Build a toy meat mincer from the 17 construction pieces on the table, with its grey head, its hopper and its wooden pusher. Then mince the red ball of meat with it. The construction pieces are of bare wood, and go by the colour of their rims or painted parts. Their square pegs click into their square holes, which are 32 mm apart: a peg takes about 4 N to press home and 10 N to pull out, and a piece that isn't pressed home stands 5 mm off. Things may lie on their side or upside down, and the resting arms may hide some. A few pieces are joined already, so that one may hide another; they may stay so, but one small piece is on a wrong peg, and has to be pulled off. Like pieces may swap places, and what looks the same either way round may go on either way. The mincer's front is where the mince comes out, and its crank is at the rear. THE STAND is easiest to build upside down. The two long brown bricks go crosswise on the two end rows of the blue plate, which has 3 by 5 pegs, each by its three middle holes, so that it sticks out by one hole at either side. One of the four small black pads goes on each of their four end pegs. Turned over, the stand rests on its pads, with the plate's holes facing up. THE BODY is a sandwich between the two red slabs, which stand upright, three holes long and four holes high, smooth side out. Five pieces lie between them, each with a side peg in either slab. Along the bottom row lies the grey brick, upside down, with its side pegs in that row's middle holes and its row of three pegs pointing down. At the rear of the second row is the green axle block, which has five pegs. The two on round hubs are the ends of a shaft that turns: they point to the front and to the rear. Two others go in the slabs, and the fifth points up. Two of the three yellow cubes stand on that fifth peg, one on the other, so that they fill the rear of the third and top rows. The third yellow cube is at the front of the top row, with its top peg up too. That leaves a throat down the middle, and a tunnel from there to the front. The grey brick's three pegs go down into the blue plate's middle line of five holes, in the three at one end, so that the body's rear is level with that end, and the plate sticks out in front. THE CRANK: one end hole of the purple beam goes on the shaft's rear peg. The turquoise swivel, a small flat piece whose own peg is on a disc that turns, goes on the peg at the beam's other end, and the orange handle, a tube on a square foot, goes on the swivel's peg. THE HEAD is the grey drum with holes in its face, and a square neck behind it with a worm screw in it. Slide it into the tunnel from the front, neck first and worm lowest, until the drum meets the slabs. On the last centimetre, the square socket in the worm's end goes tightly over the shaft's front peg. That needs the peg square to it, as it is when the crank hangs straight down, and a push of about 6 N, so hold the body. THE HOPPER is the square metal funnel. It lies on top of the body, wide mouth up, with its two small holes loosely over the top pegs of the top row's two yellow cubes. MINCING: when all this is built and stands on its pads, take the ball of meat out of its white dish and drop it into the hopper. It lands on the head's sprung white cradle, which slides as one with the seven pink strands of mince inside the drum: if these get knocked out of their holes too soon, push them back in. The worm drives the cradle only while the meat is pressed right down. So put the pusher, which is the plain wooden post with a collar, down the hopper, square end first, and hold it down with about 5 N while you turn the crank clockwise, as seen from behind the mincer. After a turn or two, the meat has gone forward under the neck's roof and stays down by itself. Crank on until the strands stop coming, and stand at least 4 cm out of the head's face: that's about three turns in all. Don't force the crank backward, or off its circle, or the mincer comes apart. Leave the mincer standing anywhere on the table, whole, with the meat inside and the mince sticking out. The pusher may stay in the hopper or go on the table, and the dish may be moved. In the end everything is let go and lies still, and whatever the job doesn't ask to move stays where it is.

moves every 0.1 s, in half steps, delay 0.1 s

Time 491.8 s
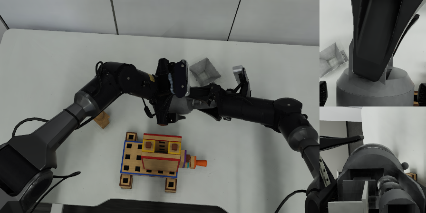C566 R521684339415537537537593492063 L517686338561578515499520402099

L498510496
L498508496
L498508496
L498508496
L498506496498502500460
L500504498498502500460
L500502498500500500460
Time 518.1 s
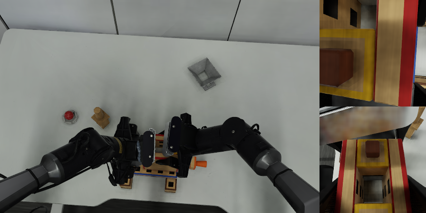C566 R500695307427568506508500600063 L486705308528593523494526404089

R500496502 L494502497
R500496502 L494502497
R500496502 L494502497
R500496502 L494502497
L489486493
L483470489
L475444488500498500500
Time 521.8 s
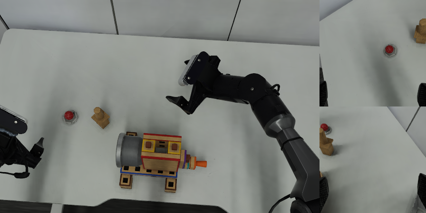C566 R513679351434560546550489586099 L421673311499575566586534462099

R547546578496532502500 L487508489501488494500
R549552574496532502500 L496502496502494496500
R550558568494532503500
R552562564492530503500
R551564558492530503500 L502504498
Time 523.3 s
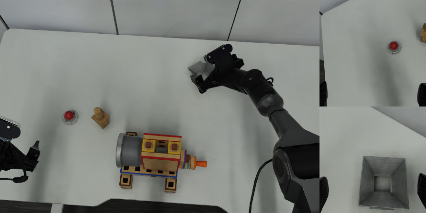C566 R536713377458568560582500557099 L419674310497574567589532468099

R516538519500508498500
R514532517500508498500
R511528515500506498500
R513524513500506498500
R513524513500506498500
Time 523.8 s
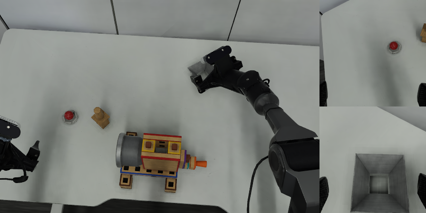C566 R536718379460569561584501555099 L419674310497574567589532468099

R513524513500506498500
R513522511500506498500
R513516509
R511512507
R511508507
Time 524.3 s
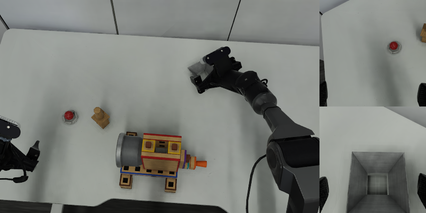C566 R537721381460569560584501554099 L419674310497574567589532468099

R510508505
R510508505
R510508505
R510508503
R506506501
R504504500
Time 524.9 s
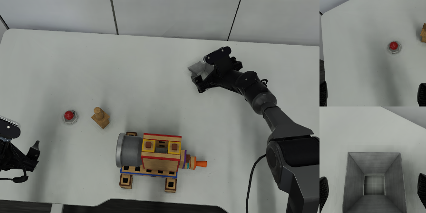C566 R538722381462569561585500553099 L419674310497574567589532468099

hold
hold
hold
hold
hold
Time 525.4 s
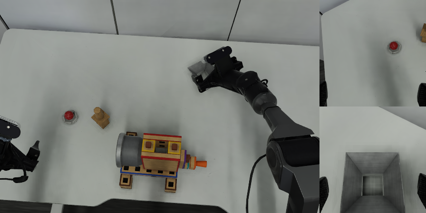C566 R538722382462569562585500552099 L419674310497574567589532468099

R496512502
R495520507
R493522511
R493512511
R491502513
R491500513
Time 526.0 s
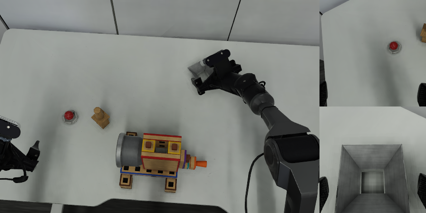C566 R538727382463570560586501552099 L419674310497574567589532468099

R489502513
R489506513
R489504513
R489500511
R489494509
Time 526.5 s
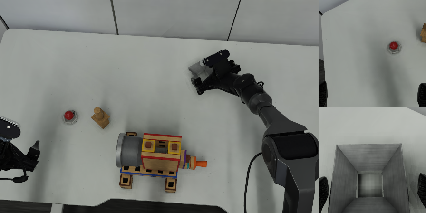C566 R538730383463570561586501551099 L419674310497574567589532468099

R491490507
R490488505
R490490505504498500460
R488490505504498500460
R490490505504498500460
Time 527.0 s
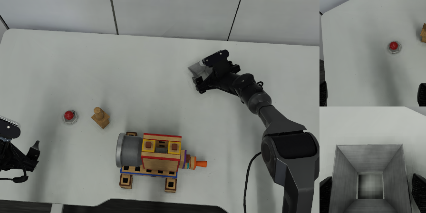C566 R538730384463570561586501552082 L419674310497574567589532468099

R494492505502500502460
R496492502502500502460
R498494502500500500460
hold
hold
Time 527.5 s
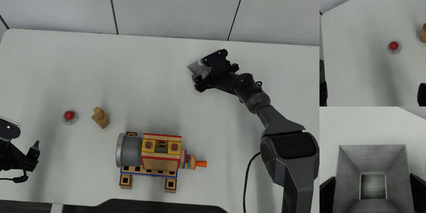C566 R537729384462569562586500552079 L419674310497574567589532468099

hold
hold
hold
R500482498 L498516524502496496460
R498464498 L498532550501492492460
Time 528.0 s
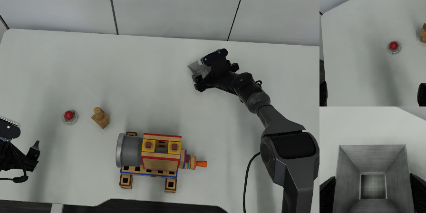C566 R537729384463570562586500552079 L419674310497574567589532468085

R498452498 L500540564503488488460
R483432491504492502490 L502550570501488486475
R470420483504488504490 L506556568501488488487
R460418475504484504490 L506558566501490490500
R455422468504482502490 L509562561503490488500
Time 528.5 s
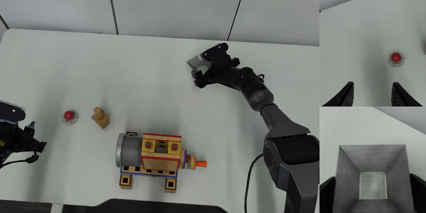C566 R535719383460569561584500555079 L419682322498573568594524477041

R454428462504480502490 L513564557503490488500
R454432458502478502490 L515566555503490488500
R454436452502478502490 L518568547501490486500
R455440446502476500490 L522574540499492486500
R455442446502476500490 L523576534497494486500
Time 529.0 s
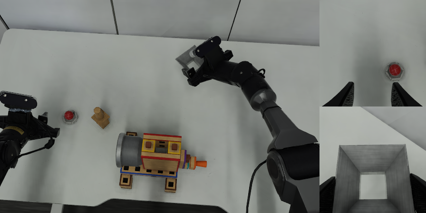C566 R525704377451566557576499565079 L421696333499573568598516485041

R457444442502476500490 L521554530503496490500
R457444440502476500490 L519534528507496491500
R458446437502476498490 L514518527511498493500
R460448433502474498490 L520536520505496490500
R462452429502474498490 L525558514499496486500
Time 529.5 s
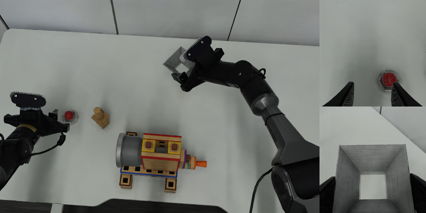C566 R515690365442564550564498577079 L424706339501571571599508490041

R463456427502474498490 L529572507495498486500
R467460423500472498490 L527576512497500488500
R469462418500472498490 L526574520499500492500
R471466418500472496490 L522572524501500494500
R472470414498472496490 L516546517
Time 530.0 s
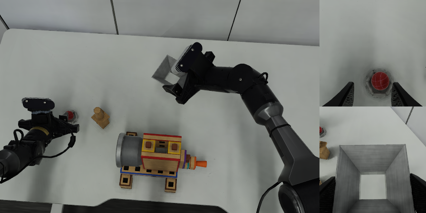C566 R508681352435564541551497586079 L428719341504572569600501493041

R474474412498472496490 L511524509
R478478410496474496490 L508508501
R482484407496474496490 L506506499
R486486405495472494490 L506506497
R488490407495472494490 L506506497
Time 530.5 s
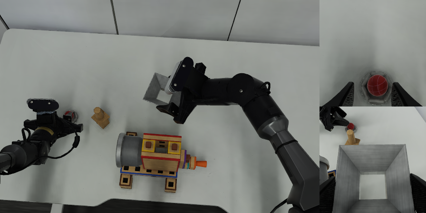C566 R503675336430566528535497594079 L428723343505571570600500493041

R492492404493472495490 L506506497
R496496408494474497490 L504504498
R499498416494478497490
R500498432496482496490
R499508446496484496490
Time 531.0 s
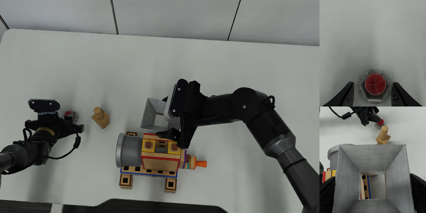C566 R501673318428568515519499598079 L429724342506572570600500492041

R500516456496488498490
R503522462496490498490
R501520468496492498490
R500514474498492500490
R500512476498494500490
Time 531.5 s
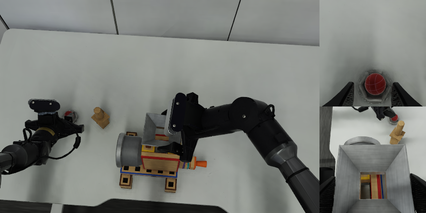C566 R502675311429570509512500599079 L429724342506572569600500492041

R500510476498494500490
R498510476496494502490
R498508480496494502490
R499506484
R497502488
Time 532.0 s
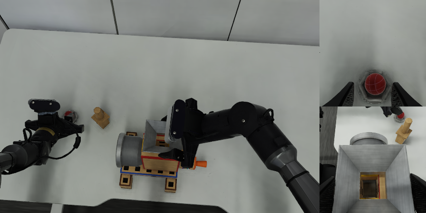C566 R502677308430571506509500600079 L429724342506572569600500492041

R497502490
R497500490
R497500490
R497500492
R500500496
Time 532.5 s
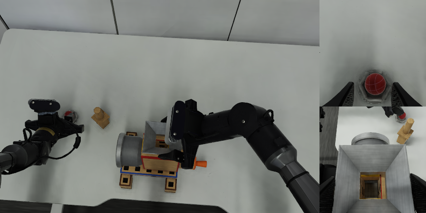C566 R502677308429570505509501600079 L429724342506572569600500492041

hold
hold
hold
hold
R500504496 L500506504
R499506494 L503512508
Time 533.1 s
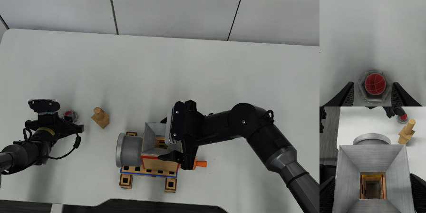C566 R501677307429570505508501600079 L429724342506572569600500492041

R499506494 L503516512
L502518518
L502516522
L502510522
R498498504 L502506522
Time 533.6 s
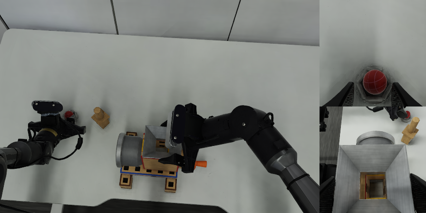C566 R502678306429570504507503600079 L430729343505573568600500492041

R498498504 L502506522
R498498504 L500506522
R498498504 L500506522
L500502518
L501496516
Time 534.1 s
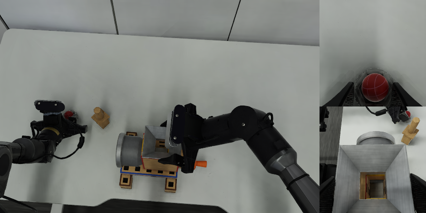C566 R502678306429570504507502600079 L430732345505573568600500492041

L501492514
L501492512
L501492512
L499492512504502500460
L501494510504502500460
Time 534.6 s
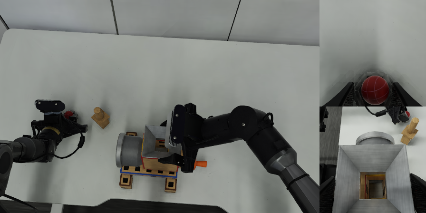C566 R501678306429570504508502600079 L430732346506573569600500492034

L501496506502500500473
L500498502500500500473
L498498502500500500473
hold
hold
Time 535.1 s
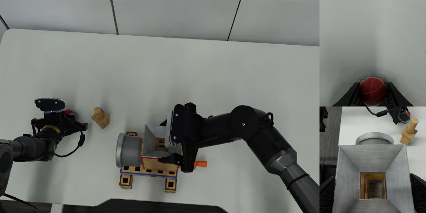C566 R501678306429570504508502600079 L430731347506572569600499492028

hold
hold
R500502502502502500490
R503502506
R503502506
R502502502
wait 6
R502502500502500498490
R502502500504500496490
R502508500
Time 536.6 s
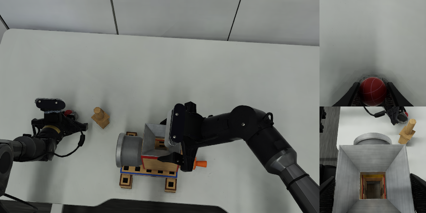C566 R501678307429570506508501600079 L430732347506572569600499492028

R500514500
R500516498
R500522496
R500522496
R500518498
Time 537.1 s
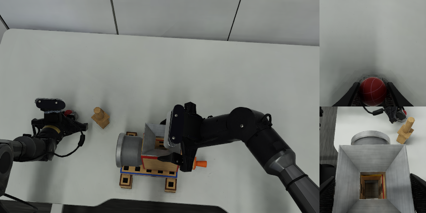C566 R501679307429570507509499600079 L430732347506572569600499492028

R502514500
R502512500
R502510500
R502510500
R502508500
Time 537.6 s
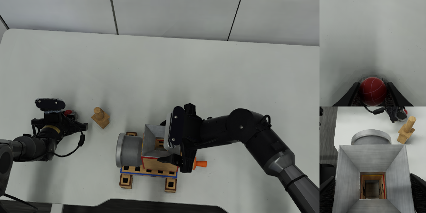C566 R501680307429571507509499600079 L430732347506572569600499492028

R500508500
R500506498
hold
hold
hold
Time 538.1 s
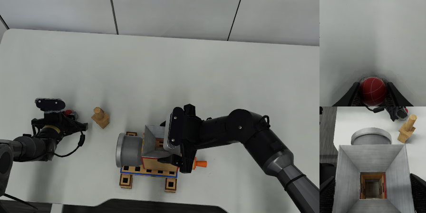C566 R501681307430571507508499600079 L430732347506572569600499492028

hold
R500500500498500500521
R500500500498500500521
R500500498498500500518
hold
hold
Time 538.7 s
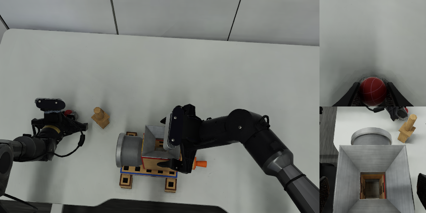C566 R501682307430571507509499600098 L430732347506572569600499492028

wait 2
R514478499 L500476500
R528456500502502500500 L500452502
R553452505504512498500 L509432509506502499490
R571456510508522495500 L518424517510506499490
R577466511507528493500 L520426520510506499490
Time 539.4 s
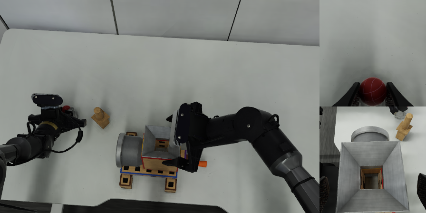C566 R506677307430571509512499599098 L430723348506570571600499492028

R579478507507530493500 L532428521512510501490
R579486505505532492500 L542430520512512501490
R577488505507530493500 L546434520512514501490
R577490505507532493500 L552434518510514501490
R579490505509534493500 L558436515508516501490
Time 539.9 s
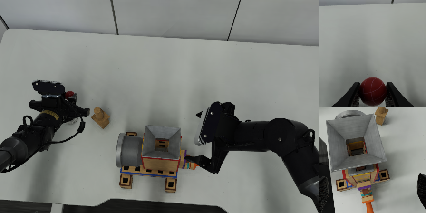C566 R521673309437574524531495595098 L437708353512563576599500485028

R577490503509534493500 L559440513508516501490
R574490501509534493500 L563442508508516499490
R574490499511534493500 L567442504506518499490
R574492499512532495500 L566444500506518499490
R574492497512534495500 L566442500508518499490
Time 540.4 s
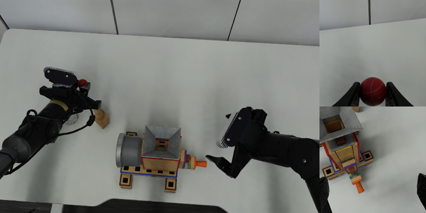C566 R535672308447575540550489586098 L449695355521559578596501473028

R574494495512534495500 L566442498510518499490
R572494494512534495500 L566442498510518499490
R579494489511538493500 L555468485498518502490
R587494484513542493500 L546494474488516505490
R565494488512532495500 L528508475486510505490
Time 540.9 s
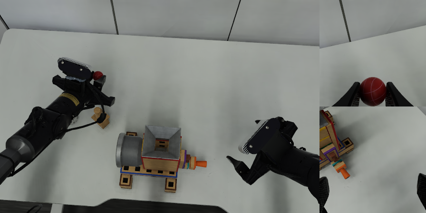C566 R551672306463573557570482569098 L463685354531556577592502461028

R559496487512530495500 L538490479492514503490
R559496485512530495500 L555466481500518498490
R561496483514532495500 L566454480504520498490
R563496482514532495500 L572454472502522498490
R565498480514532495500 L571458466500524498490
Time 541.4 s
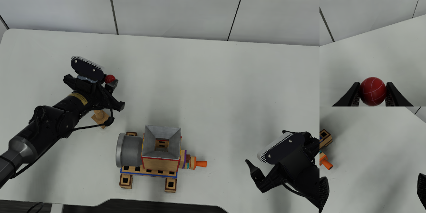C566 R561672303475571566581477555098 L471681350538558572588502452028

R562498478514532495500 L567462462498524500490
R541496486512522495500 L568466456498526502490
R524494496508512495500 L568468448496526500490
R512492501506506495500 L566470448496524502490
R508492501506504497500 L561474442496526502490
